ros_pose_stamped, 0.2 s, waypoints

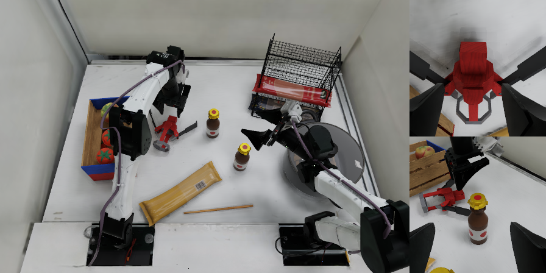R 303 -107 230, 60 80 9, 80 -60 -1, 80. L 437 166 90, 12 -3 -99, -27 -96 -1, 62. Camera -155 46 951, 49 -1 -87, 0 -100 1
right_pose: {position: {x: 0.3031, y: -0.1066, z: 0.2300}, orientation: {x: -0.603, y: -0.299, z: -0.660, w: 0.333}}
right_gripper: {position: 0.0796}
left_pose: {position: {x: 0.4366, y: 0.1660, z: 0.0898}, orientation: {x: 0.989, y: -0.135, z: 0.059, w: 0.005}}
left_gripper: {position: 0.0617}

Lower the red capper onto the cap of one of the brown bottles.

right_pose: {position: {x: 0.3030, y: -0.1066, z: 0.2296}, orientation: {x: -0.608, y: -0.301, z: -0.657, w: 0.328}}
right_gripper: {position: 0.0798}
left_pose: {position: {x: 0.4318, y: 0.1708, z: 0.0856}, orientation: {x: 0.990, y: -0.133, z: 0.040, w: 0.007}}
left_gripper: {position: 0.0620}
